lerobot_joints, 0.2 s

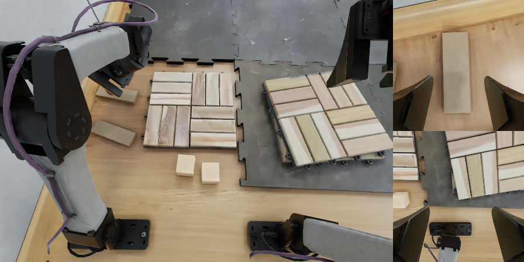R joints -11 84 109 -88 -5 -10, 267 -271 310, 46 0 -89, 0 -100 0, 87. L joints -8 123 94 -53 -53 -80, 444 286 73, 19 78 -60, 97 -24 1, 71. Camera 58 3 560, 40 1 -92, 1 -100 -1
{"right_j1.pos": -10.6, "right_j2.pos": 84.3, "right_j3.pos": 109.4, "right_j4.pos": -87.9, "right_j5.pos": -5.1, "right_j6.pos": -9.5, "right_grip.pos": 100, "left_j1.pos": -7.7, "left_j2.pos": 123.1, "left_j3.pos": 94.1, "left_j4.pos": -52.5, "left_j5.pos": -53.0, "left_j6.pos": -80.1, "left_grip.pos": 82}

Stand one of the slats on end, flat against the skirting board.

{"right_j1.pos": -10.6, "right_j2.pos": 84.3, "right_j3.pos": 109.4, "right_j4.pos": -87.9, "right_j5.pos": -5.1, "right_j6.pos": -9.5, "right_grip.pos": 100, "left_j1.pos": -7.0, "left_j2.pos": 123.5, "left_j3.pos": 94.5, "left_j4.pos": -52.6, "left_j5.pos": -55.0, "left_j6.pos": -79.9, "left_grip.pos": 82}
